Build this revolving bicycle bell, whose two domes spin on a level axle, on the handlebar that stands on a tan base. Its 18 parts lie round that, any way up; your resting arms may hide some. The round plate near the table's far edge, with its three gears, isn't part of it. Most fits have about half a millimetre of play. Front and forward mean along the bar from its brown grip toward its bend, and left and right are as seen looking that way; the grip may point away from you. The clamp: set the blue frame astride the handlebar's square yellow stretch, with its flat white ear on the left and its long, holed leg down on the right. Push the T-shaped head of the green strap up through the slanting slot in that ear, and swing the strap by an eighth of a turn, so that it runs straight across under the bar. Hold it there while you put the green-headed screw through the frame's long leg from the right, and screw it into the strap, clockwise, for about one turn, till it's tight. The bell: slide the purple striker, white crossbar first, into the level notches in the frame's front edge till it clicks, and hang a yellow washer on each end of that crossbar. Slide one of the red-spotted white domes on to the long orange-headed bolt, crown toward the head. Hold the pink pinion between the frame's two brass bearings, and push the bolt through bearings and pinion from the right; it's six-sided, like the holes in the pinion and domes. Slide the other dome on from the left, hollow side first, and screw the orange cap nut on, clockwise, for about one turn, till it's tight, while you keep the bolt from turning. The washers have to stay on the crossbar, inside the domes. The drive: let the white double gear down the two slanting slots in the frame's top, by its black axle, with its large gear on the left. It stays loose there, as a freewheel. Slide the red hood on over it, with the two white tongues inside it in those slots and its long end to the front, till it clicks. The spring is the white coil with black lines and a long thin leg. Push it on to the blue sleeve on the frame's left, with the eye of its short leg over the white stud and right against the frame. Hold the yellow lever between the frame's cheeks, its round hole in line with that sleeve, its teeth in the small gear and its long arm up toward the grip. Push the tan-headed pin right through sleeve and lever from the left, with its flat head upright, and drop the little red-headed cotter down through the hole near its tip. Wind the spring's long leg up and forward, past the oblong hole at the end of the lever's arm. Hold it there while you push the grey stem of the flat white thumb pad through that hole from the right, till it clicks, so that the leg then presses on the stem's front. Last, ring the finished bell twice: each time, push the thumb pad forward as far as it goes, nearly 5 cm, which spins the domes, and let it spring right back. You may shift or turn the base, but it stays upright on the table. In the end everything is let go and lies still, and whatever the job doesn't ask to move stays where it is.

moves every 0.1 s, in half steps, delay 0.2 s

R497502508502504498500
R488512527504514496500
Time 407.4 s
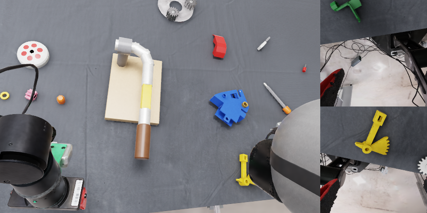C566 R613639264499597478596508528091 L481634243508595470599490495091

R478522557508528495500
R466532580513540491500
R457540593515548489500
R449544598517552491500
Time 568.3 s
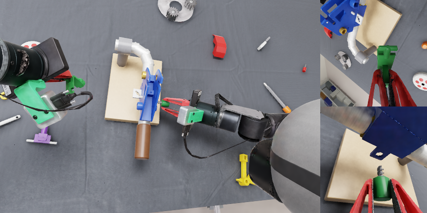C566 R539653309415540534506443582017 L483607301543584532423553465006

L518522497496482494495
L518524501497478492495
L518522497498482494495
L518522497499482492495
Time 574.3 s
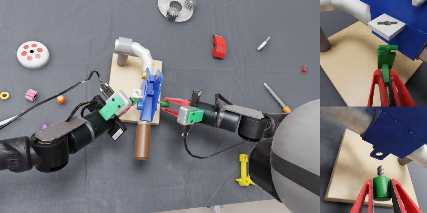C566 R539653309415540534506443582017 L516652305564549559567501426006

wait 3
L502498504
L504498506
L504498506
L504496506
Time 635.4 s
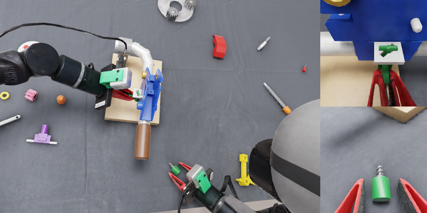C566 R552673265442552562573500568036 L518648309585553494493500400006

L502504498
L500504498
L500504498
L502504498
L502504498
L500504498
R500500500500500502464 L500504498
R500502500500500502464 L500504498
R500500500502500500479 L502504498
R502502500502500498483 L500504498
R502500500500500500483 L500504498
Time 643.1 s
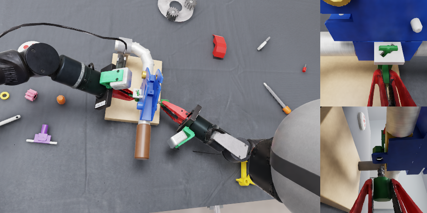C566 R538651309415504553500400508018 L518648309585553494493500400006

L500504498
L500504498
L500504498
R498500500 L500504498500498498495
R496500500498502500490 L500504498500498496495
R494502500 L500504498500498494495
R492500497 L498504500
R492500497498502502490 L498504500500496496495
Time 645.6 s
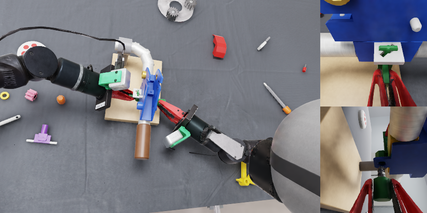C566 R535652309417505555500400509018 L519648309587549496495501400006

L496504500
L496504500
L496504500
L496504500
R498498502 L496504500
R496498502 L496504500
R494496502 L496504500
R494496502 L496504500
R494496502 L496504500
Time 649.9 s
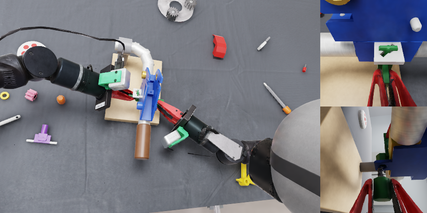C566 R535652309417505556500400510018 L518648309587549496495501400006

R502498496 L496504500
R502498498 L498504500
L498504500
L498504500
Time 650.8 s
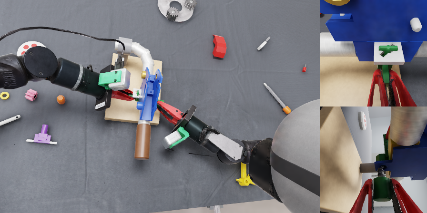C566 R535652308416505555500400510018 L518648309587549496495501400006

L498504500
L498504500
L498504500
L496504500
L496504500
L498504500
R504496504502500498490 L498504500
R505492508502502496490 L498504500
R503494508 L496504500
R504498504 L496504500
R504500502 L498504500
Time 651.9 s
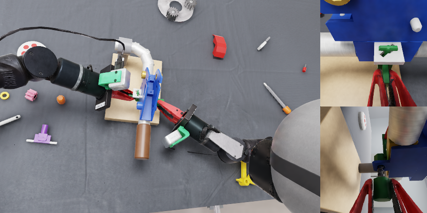C566 R535651309416505554499400509018 L518648309587549496495501400006

R504500502 L498504500
R504500502 L496504500
L498504500
L498504500
L498504500
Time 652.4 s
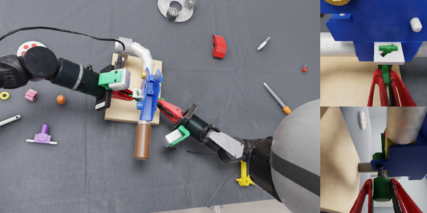C566 R535651309417505555499400509018 L518648309587549496495501400006

L496504500
L496504500
L498504500
L498504500
L496504500
R498504500 L496504500
R496504498 L498504500
R494504498 L498504500
R492504497 L498504500
R492506497 L496504500
R492506495498500500490 L496504500
R492504495 L498504500
R490502495 L496504500
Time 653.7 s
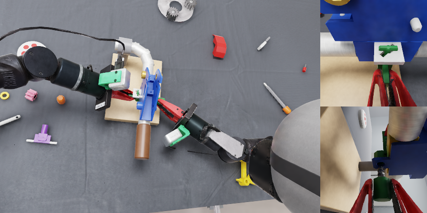C566 R535652310417506555499400509018 L518648309587549496495501400006

R488500497 L498504500
R486498497 L496504500
R484498497 L496504500
R484498495 L496504500
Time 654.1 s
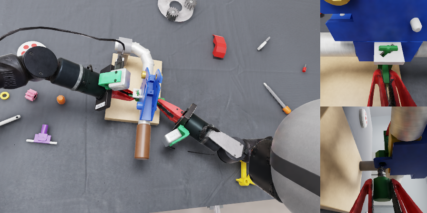C566 R535652310417507556498400509018 L518648309587549496495501400006

R482498495 L498504500
R482496495 L498504500
R482496495 L498504500
R480496493 L496504500
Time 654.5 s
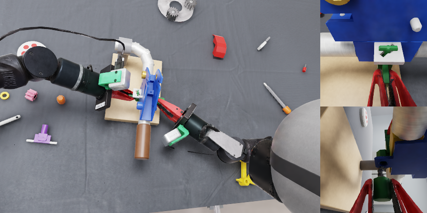C566 R535652310418507557498400509018 L518648309587549496495501400006

R482496493 L496504500
R482496493 L496504500
R482494493 L496504500
R482494493 L496504500
R482494493 L496504500
R483494491 L498504500
R483494491 L496504500
R483494491 L496504500
R483492491 L498504500
R483492491 L498504500
R483494491 L496504500
R488494493 L496504500
R490494493 L496504500
R494494494500498502490 L496504500
R496496494 L498504500
R498496496 L496504500
R500498494 L496504500
R502498494 L496504500
R503498492 L498504500
R505500492 L496504500
R505500492 L496504500
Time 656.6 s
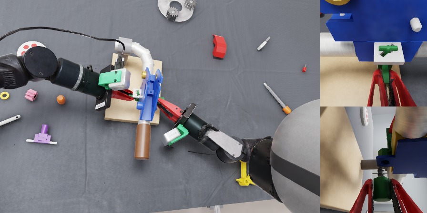C566 R535653311418507557498400510018 L518648309587549496495501400006

R505494486500496502490 L496504500
R507492482498494504490 L498504500
R507494486 L498504500
R508500497 L496504500
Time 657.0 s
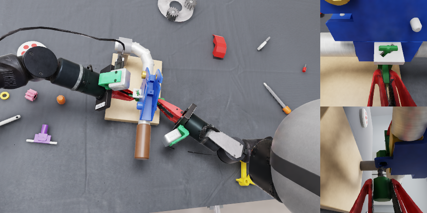C566 R534651308416506554500401510018 L518648309587549496495501400006

R506500496 L498504500
R508500497 L498504500
R508500499 L496504500
R508502499 L496504500
R506502498 L498504500
R504502500 L498504500
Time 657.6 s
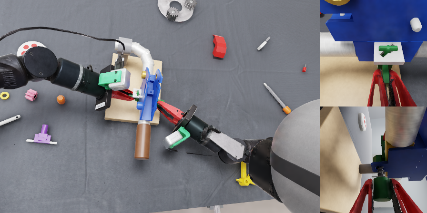C566 R535651308416506554500401510018 L518648309587549496495501400006

L496504500
R504502502 L498504500
L496504500
L496504500
L498504500
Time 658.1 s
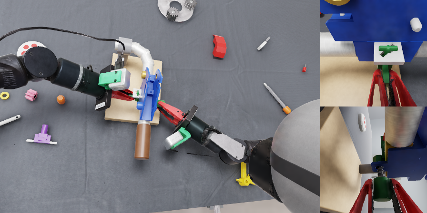C566 R535651308416506554500401510018 L518648309587549496495501400006

L498504500
R500502502502502500490 L496504500
R500502504 L498504500
R498504506500504498490 L498504500
R499504508502506498490 L496504500
R498502504 L498504500
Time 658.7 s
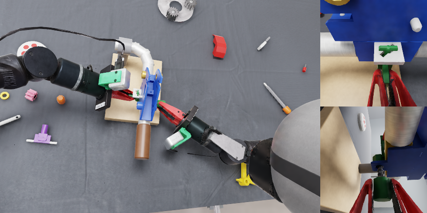C566 R536651308417505555500400510018 L518648309587549496495501400006

R494502500 L498504500
R494500500 L498504500
R496500502 L496504500
R496500502 L496504500
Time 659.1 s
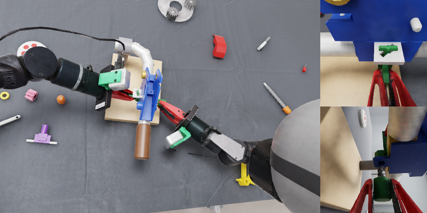C566 R536652309418506556500400510018 L518648309587549496495501400006

L498504500
L498504500
L496504500
L496504500
L498504500
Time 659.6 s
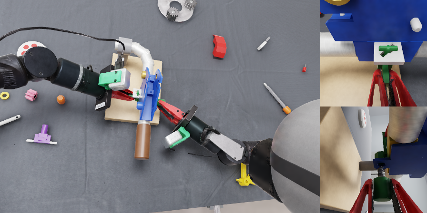C566 R535652309418505556500400509018 L518648309587549496495501400006

L498504500
L496504500
L496504500
L498504500
R496496498 L498504500
R492494497500496500490 L496504500
R492496499 L496504500
R496498502 L498504500
R498500504498502500490 L498504500
R496502502 L496504500
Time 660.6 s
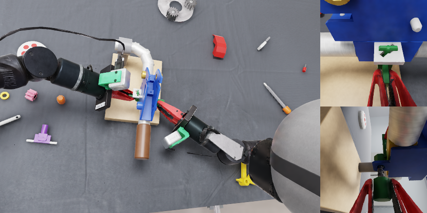C566 R535651309417505555499400508018 L518648309587549496495501400006

R494500500 L496504500
R494500500 L498504500
R492500499 L496504500
R490500499 L496504500
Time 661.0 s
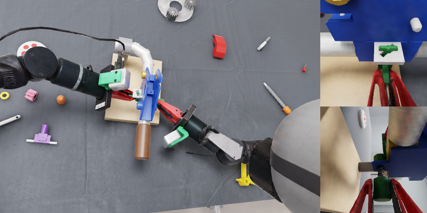C566 R534651309417506556499400508018 L518648309587549496495501400006

R490500499 L496504500
R490502499 L496504500
R490500499 L496504500
R490500499 L496504500
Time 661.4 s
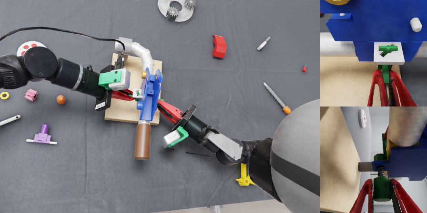C566 R534651309418506556499400508018 L518648309587549496495501400006

R490500499 L498504500
R490500499 L496504500
R490500499 L496504500
R490500499 L498504500
R490500499 L496504500
R490500499 L496504500
R490500499 L498504500
R490500499 L496504500
R490500499 L496504500
R490502499 L496504500
R492502497 L498504500
R494502496 L496504500
R496502494 L496504500
R497502492496496502490 L496504500
R496500494 L496504500
R500502494498500500490 L496504500
R498502494 L496504500
R498502494 L498504500
R496500494 L496504500
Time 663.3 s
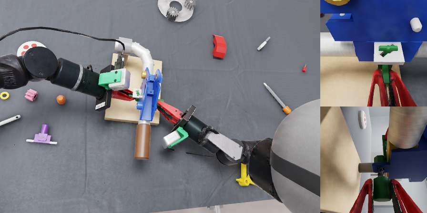C566 R534652308417506556498400508018 L518648309587549496495501400006

R496502496 L496504500
R496502498 L496504500
R494502498 L498504500
R494500500 L498504500
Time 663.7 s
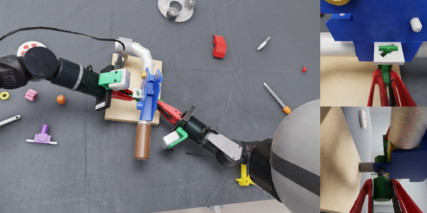C566 R534652308418506556498400508018 L518648309587549496495501400006

R492500499 L496504500
R492500499 L496504500
R492500499 L496504500
R492500499 L498504500
R494500498 L496504500
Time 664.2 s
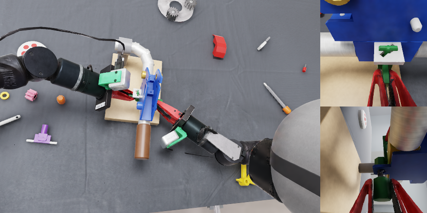C566 R533652309418506556499400509018 L518648309587549496495501400006

R494500498 L496504500
R496500498 L496504500
R496500498 L498504500
R496500498 L496504500
R496500498 L496504500
R496500498 L496504500
R496500498 L496504500
R496502498 L496504500
R496500498 L496504500
R496500498 L498504500
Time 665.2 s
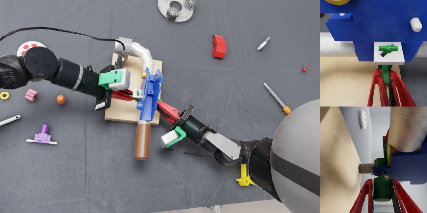C566 R533652309418506556499400509018 L518648309587549496495501400006

R496500498 L496504500
L496504500
R496500498 L496504500
R496500498484500501490 L496504500
R496500496468500502490 L496504500
R498498498462498503490 L498504500
R498498498462498503490 L498504500
R498498498462500503490 L498504500
R498498498460500503490 L498504500
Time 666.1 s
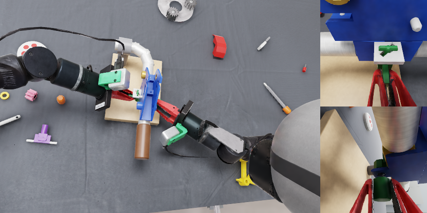C566 R532652309417519553500406533017 L518648309587549496495501400006

R498498498460500503490 L498504500
R500498498460500503490 L498504500
R498498498460500503490 L498504500
R498496498460498501490 L498504500
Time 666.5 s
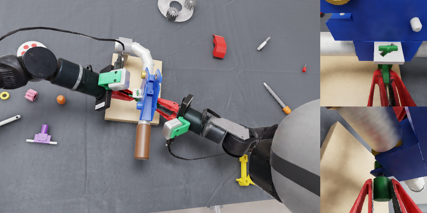C566 R532652309417532546502419559017 L518648309587549496495501400006

R498498498464500501490
R500500500468502502490 L498504500
R500500502476500502490 L498504500
R500500500472500502490 L498504500
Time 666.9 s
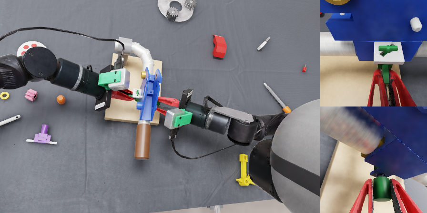C566 R532652309417542537503437578017 L518648309587549496495501400006

R500500500466500501490 L498504500
R500500500462500503490 L498504500
R498498500460502503490 L498504500
R498498500462502501490 L498504500
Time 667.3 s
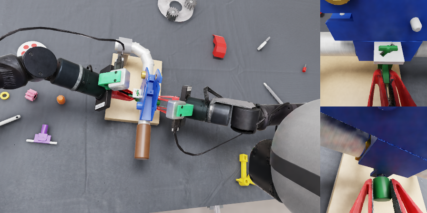C566 R532652309416548526503457590017 L518648309587549496495501400006

R496498500464500501490 L498504500
R496498500464500501490 L498504500
R496498500462500501490 L498504500
R496498500464500501490 L498504500
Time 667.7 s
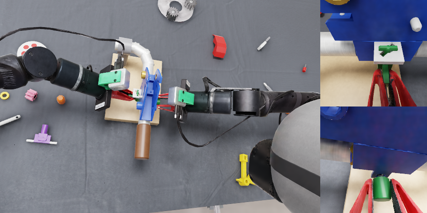C566 R532652308416553512505485599017 L518648309587549496495501400006

R496498500464500501490 L498504500
R496500500480500503490 L498504500
L498504500
L498504500
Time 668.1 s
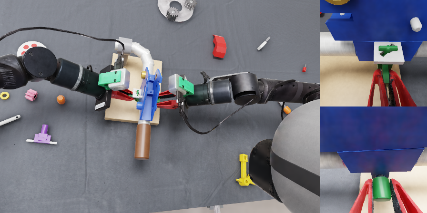C566 R532652308415553499505509599018 L518648309587549496495501400006

L498504500
L498504500
L498504500
L498504500
L498504500
L498504500
L498504500
L498504500
L498504500
L498504500
R498498498484500501490 L498504500
R496498498468500502490 L498504500
R498500500462500499490 L498504500
R498502500462500499490 L498504500
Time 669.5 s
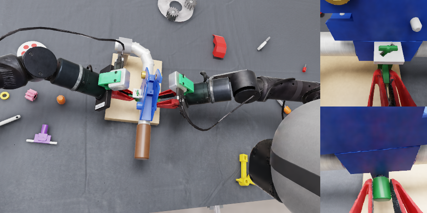C566 R531652308415552494505521598018 L518648309587549496495501400006

R498502498462500499490 L498504500
R498502498460500499490 L498504500
R498502496462500499490 L498504500
R496504494462500501490 L498504500
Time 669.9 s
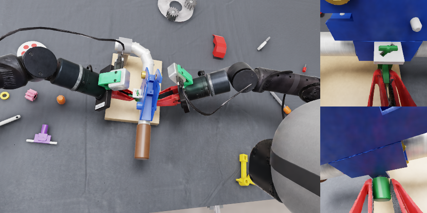C566 R531652308414547480506547588018 L518648309587549496495501400006

R498504494476498500490 L498504500
R498504494474500500490 L498504500
R498502494466500499490 L498504500
R498502494460500501490 L498504500
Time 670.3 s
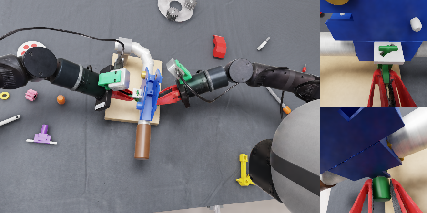C566 R531652308414541472506565576018 L518648309587549496495501400006

R496502494462498501490 L498504500
R496502494460498501490 L498504500
R496502494460500501490 L498504500
R496502494460500501490 L498504500
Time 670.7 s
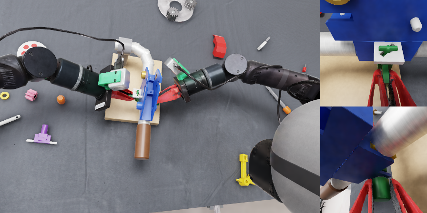C566 R531652308413531462506583555018 L518648309587549496495501400006

R496502494460500501490 L498504500
R496502494458500501490 L498504500
R496502494458500501490 L498504500
R496502494460500501490 L498504500
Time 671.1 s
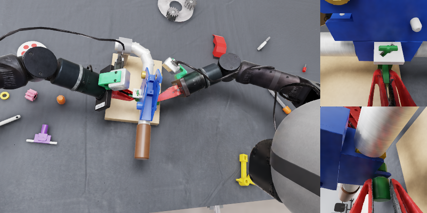C566 R531652308412518456505596529018 L518648309587549496495501400006

R496502494460500501490 L498504500
R496502494460500503490 L498504500
R496500494460500503490 L498504500
R497502492476498500490 L496504500
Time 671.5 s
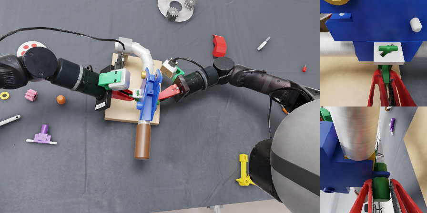C566 R531652308412504453504600501018 L518648309587549496495501400006

R496502494492498499490 L496504500
R496500494 L498504500
R496500494 L498504500
R498502496 L496504500
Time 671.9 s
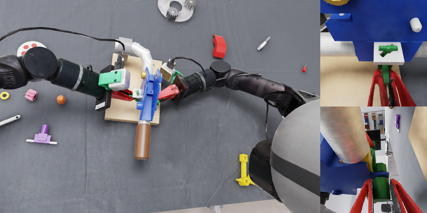C566 R531652308411499453504600491018 L518648309587549496495501400006

R498502496 L496504500
R498502496 L498504500
R498502496 L498504500
R498502496 L498504500
R498502496 L496504500
R498502496 L496504500
L498504500
L498504500
L496504500
R498502498500500500514 L498504500
R498502498500500500511 L496504500
R500500498500500500507 L498504500
R510494507 L496504500
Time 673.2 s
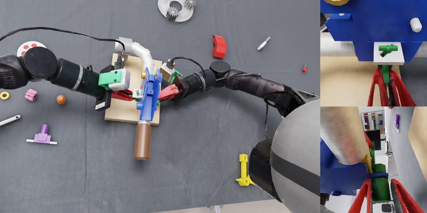C566 R529653307412499453504599491027 L518648309587549496495501400006

R509494509 L496504500
R509496509 L496504500
R509496509 L496504500
R506496506 L496504500
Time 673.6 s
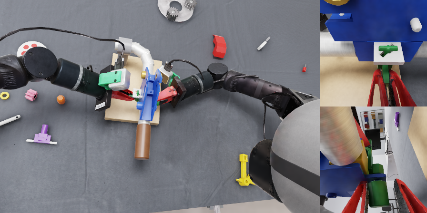C566 R529653306412499453504599490027 L518648309587549496495501400006

R506498504 L498504500
R506502502 L498504500
R504502506516506499500 L496504500
R504500506532510498500 L496504500
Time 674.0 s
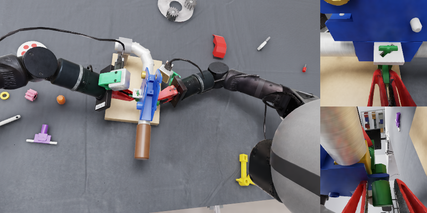C566 R530652306412499453504599490027 L518648309587549496495501400006

R508498505540510499500 L496504500
R508498505540510499500 L498504500
R506500502538512499500 L498504500
R506500502538512501500 L496504500
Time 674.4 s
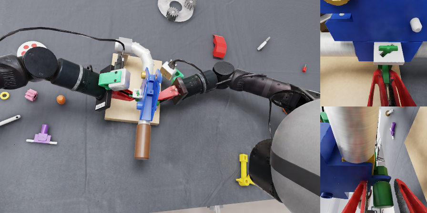C566 R529652307409510461505599514027 L518648309587549496495501400006

R508502501536510501500 L496504500
R506504496536510501500 L498504500
R506504498538510503500 L496504500
R508504499536510503500 L496504500
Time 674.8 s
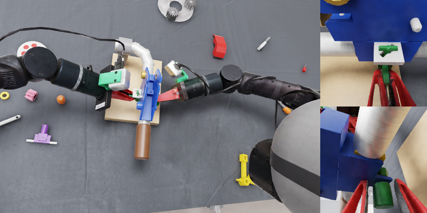C566 R529652308406518472506592539027 L518648309587549496495501400006

R506504498536510503500 L496504500
R506504498538510505500 L498504500
R506504496536508505500 L498504500
R506506496534508505500 L496504500
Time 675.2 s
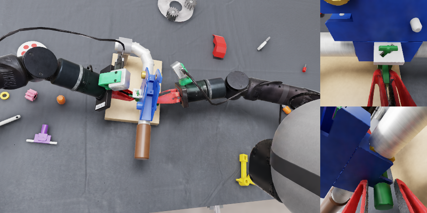C566 R529651309403521485507578562027 L518648309587549496495501400006

R504504496536508507500 L496504500
R504504496534508507500 L498504500
R504506494534506507500 L498504500
R502506496533506509500 L496504500
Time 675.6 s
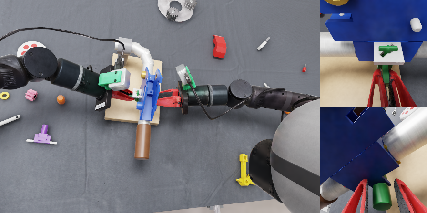C566 R530651309402519496508559580027 L518648309587549496495501400006

R502506496531506508500 L496504500
R502506494531504508500 L498504500
R500504494531502508500 L496504500
R498504494529502510500 L496504500
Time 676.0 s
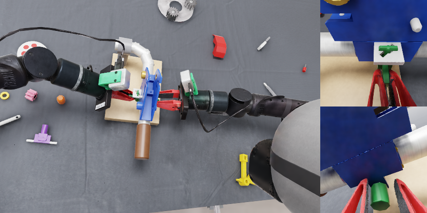C566 R530651309401513503508535593027 L518648309587549496495501400006

R500504494531502510500 L496504500
R498506494531502510500 L498504500
R498506496516502505500 L496504500
R498508496 L496504500
